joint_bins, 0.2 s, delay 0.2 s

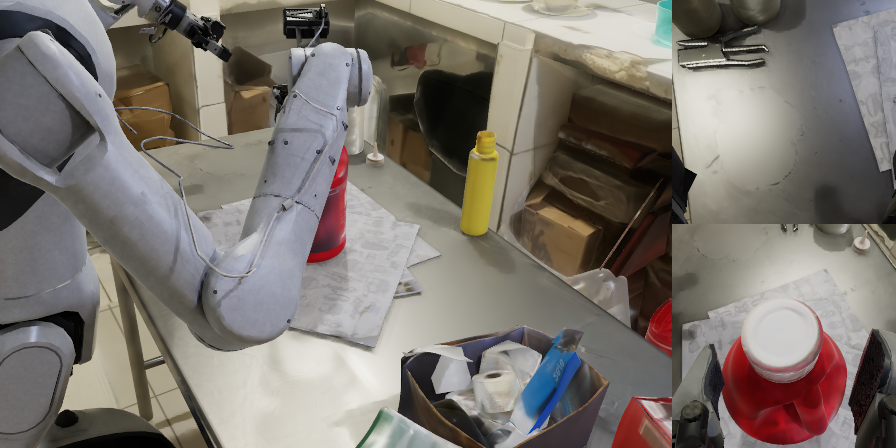R joints -48 -53 65 -116 -22 -19 62, 440 -38 309, 37 83 -42, 91 -41 1, 79. L joints 82 -50 -111 -125 36 -4 -74, 455 351 284, 78 -21 -59, -26 -96 -1, 120. Camera -80 -952 703, 45 73 -52, 85 -52 2

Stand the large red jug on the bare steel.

129 125 126 130 125 128 127 159 128 128 128 128 128 128 128 255
